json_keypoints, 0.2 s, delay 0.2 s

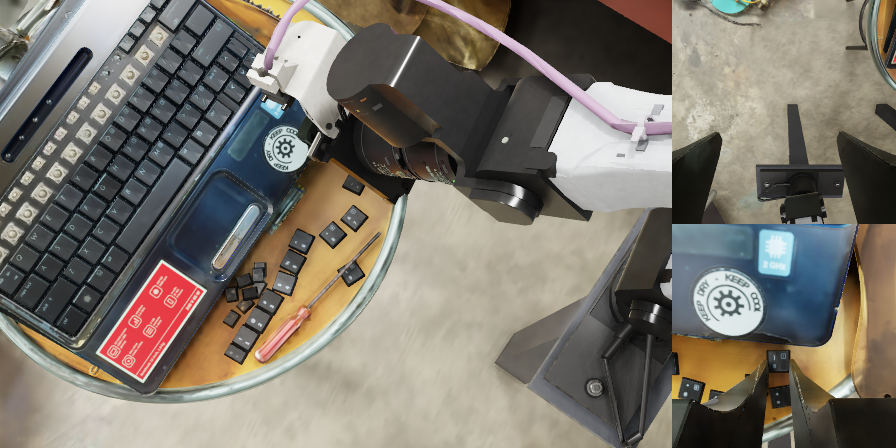R 278 -187 19, 64 8 -76, 16 -99 3, 15. L 279 279 305, 47 0 -88, 0 -100 0, 87. Camera 150 4 757, 13 -18 -98, -81 -58 0
{"right": {"points": [201.1, -196.8, 110.2, 275.5, -169.5, 18.3, 281.1, -204.4, 19.3]}, "left": {"points": [221.7, 279.0, 411.0, 278.6, 225.5, 305.4, 278.4, 332.5, 305.3]}}

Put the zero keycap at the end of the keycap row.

{"right": {"points": [203.1, -196.1, 110.7, 278.6, -168.3, 20.2, 283.9, -200.1, 20.6]}, "left": {"points": [221.7, 279.0, 411.1, 278.6, 225.5, 305.4, 278.4, 332.5, 305.4]}}
